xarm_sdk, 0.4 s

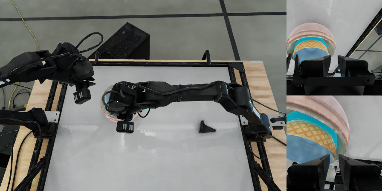R 48 122 135, 11 57 -81, -99 2 -12, 15. L 147 226 200, 28 -46 -84, 94 29 16, 15. Camera -227 2 838, 44 3 -90, 2 -100 -2
right.set_servo_cartesian([47.6, 121.5, 134.8, -171.9, 34.9, -86.5])
right.set_gripper_position(165)
left.set_servo_cartesian([147.2, 225.9, 199.8, 169.3, 31.2, 101.6])
left.set_gripper_position(155)

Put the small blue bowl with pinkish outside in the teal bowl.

right.set_servo_cartesian([45.4, 121.0, 156.6, -167.2, 34.2, -83.9])
right.set_gripper_position(170)
left.set_servo_cartesian([147.1, 225.7, 199.8, 169.3, 31.2, 101.5])
left.set_gripper_position(165)
